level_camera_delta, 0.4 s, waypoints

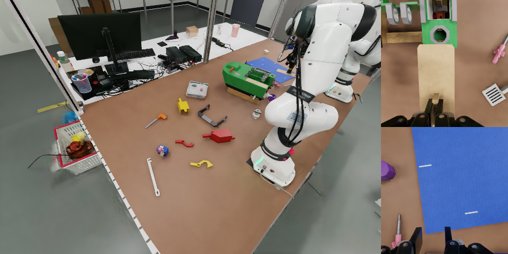R 846 586 1289, -10 97 22, 90 0 43, 32. L 723 529 1048, 3 100 -3, 60 1 80, 7. Camera 752, 5 74 67, 100 -7 0

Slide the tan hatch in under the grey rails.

R500500500500500500501 L507539505503498502493
